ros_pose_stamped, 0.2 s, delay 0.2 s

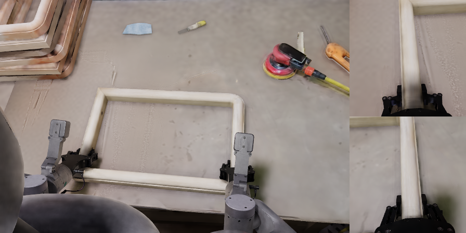R 318 -258 29, 72 -3 -70, -5 -100 0, 35. L 343 189 26, 71 -4 -70, -5 -100 0, 35. Camera 1 -202 876, 48 13 -87, 7 -99 -11
right_pose: {position: {x: 0.3178, y: -0.2577, z: 0.0293}, orientation: {x: 0.921, y: -0.022, z: 0.388, w: 0.009}}
right_gripper: {position: 0.0352}
left_pose: {position: {x: 0.3432, y: 0.1891, z: 0.0264}, orientation: {x: 0.922, y: -0.024, z: 0.386, w: 0.010}}
left_gripper: {position: 0.0345}

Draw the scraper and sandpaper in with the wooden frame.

right_pose: {position: {x: 0.3412, y: -0.2583, z: 0.0509}, orientation: {x: 0.913, y: -0.019, z: 0.408, w: 0.011}}
right_gripper: {position: 0.0000}
left_pose: {position: {x: 0.3642, y: 0.1895, z: 0.0474}, orientation: {x: 0.914, y: -0.018, z: 0.406, w: 0.010}}
left_gripper: {position: 0.0000}
